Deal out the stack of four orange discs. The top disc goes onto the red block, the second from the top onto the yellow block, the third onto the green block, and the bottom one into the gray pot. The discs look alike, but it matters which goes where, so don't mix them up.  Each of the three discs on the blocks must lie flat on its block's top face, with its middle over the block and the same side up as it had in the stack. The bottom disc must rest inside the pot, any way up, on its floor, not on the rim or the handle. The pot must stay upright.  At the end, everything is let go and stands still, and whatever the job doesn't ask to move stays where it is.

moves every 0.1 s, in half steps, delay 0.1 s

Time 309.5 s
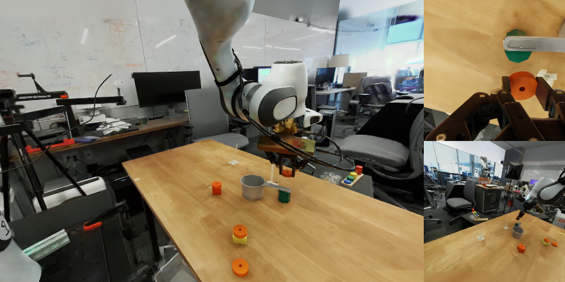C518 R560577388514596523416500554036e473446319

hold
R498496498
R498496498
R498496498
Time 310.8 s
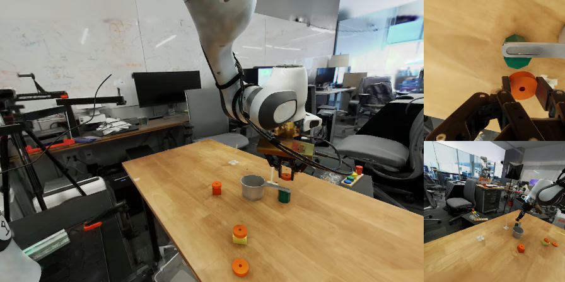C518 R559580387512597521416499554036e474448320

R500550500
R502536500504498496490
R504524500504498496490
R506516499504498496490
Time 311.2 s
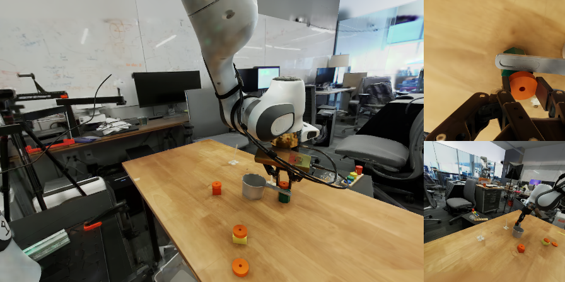C518 R557587386511597521416498555036e476451321

R506510501503498494490
R506508501503498494490
R506508503504498496490
R504508502
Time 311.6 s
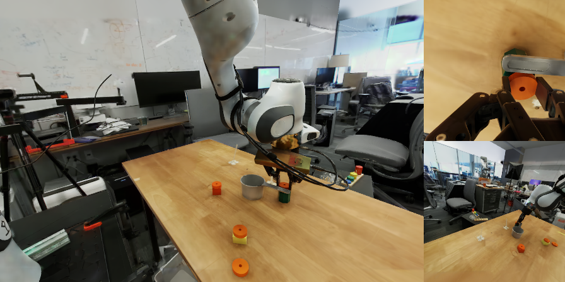C518 R557587386512597521416498555036e476451321

R504508502
R502508502
R502506500
hold
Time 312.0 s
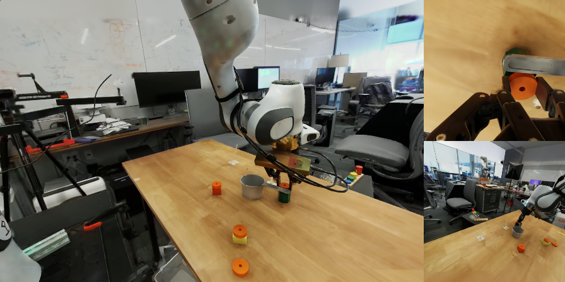C518 R558588386513597522416499555036e477452321

hold
hold
R496496504
R496498504
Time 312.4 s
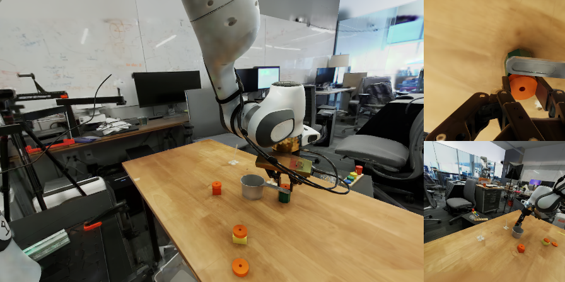C518 R558589386513597523416499554036e477452320

R496498502
hold
hold
hold
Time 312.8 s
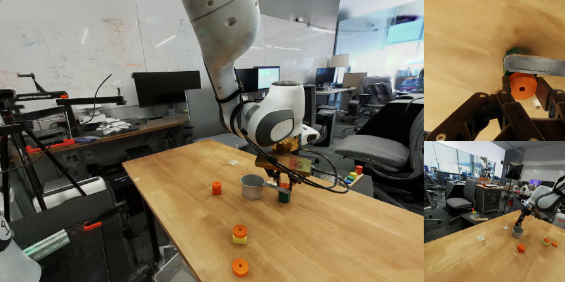C518 R558589387513596523416499554036e477452320

hold
R498498498500500500526
R498496498500500500526
R498476498500500500526
R498456498500500500518
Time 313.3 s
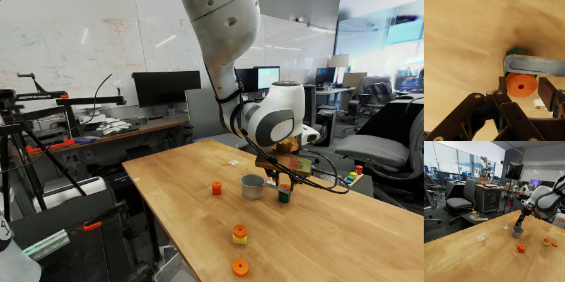C518 R558589386513596523416499554047e477452320

R482426477496500500510
R464404453494500502500
R426418410491500507518
R397440374489500509518
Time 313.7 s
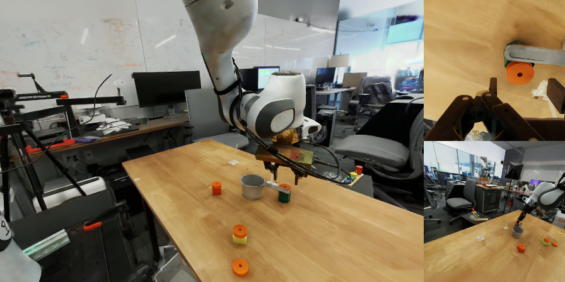C518 R558581385514596523416499554062e474447318

R377470350485500511518
R366492341485500511510
R367504345485500509500
R371510350485500507500
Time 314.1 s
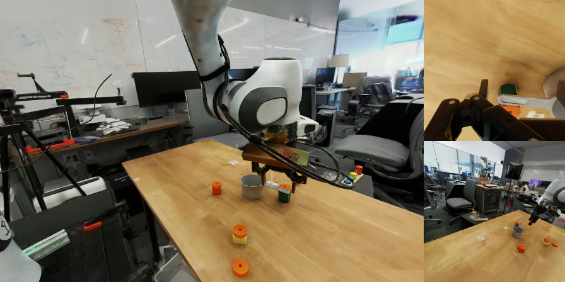C518 R543578365508598517416498554080e467435310

R377518354485498507500
R383522353482498505500
R394536358484500505500
R400546364484500505500
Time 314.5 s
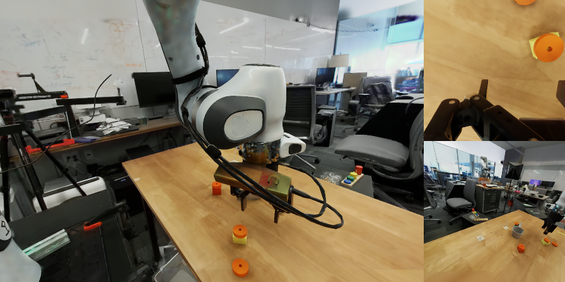C518 R524584344503600509416497554080e462429305

R423554394486500503500
R447558420488500503500
R476552458492500501500
R497548484494500501500
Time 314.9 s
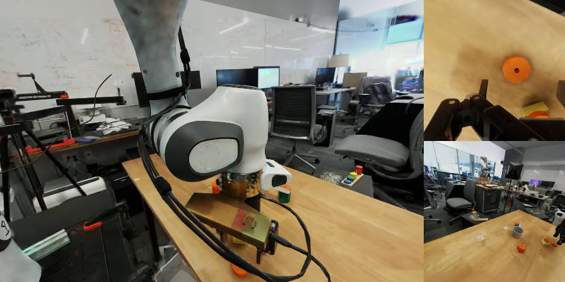C518 R511592327499600503416497554080e462429304

R510538497
R516530501
R524520500496502496500
R526512498498504496500
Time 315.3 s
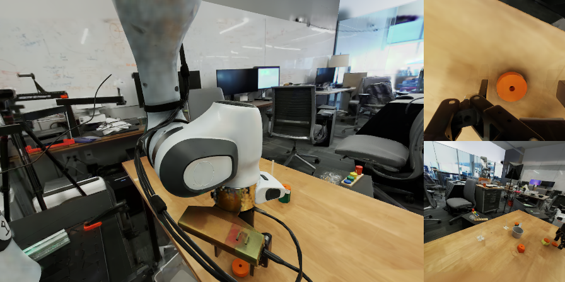C518 R508598326497600502415497553080e465432306

R526506498498504496500
R526504498498504496500
R526502498498504496500
R524504498498504496500
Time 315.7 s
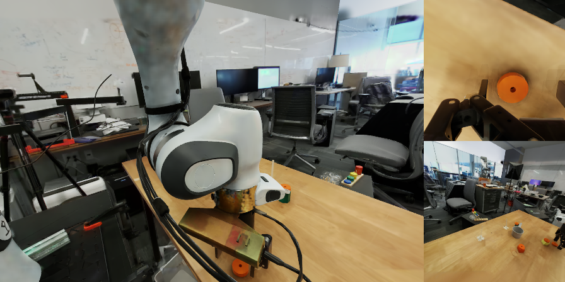C518 R509598326497600502415497553080e466433306

R520504498
R512504501
R506504501
hold
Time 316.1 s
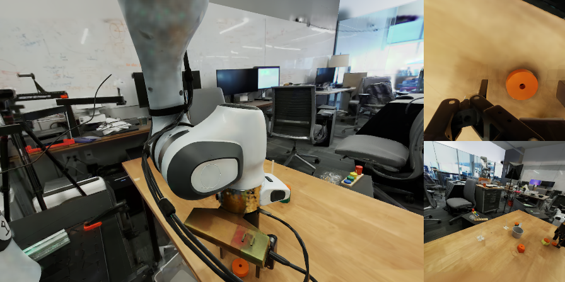C518 R511599326499600501416499554080e466433307

hold
hold
hold
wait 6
R496498500500500500460
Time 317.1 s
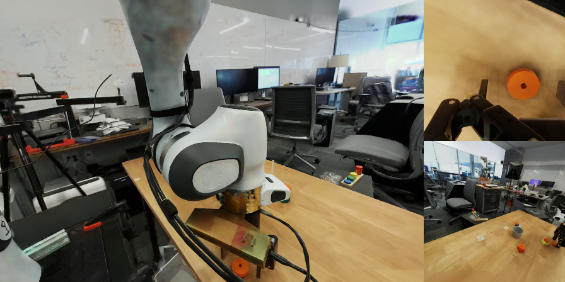C518 R512599326499600501416499554080e467434308

R496498500500500500460
R496498500500500500460
R496498500500500500460
R496498500500500500460
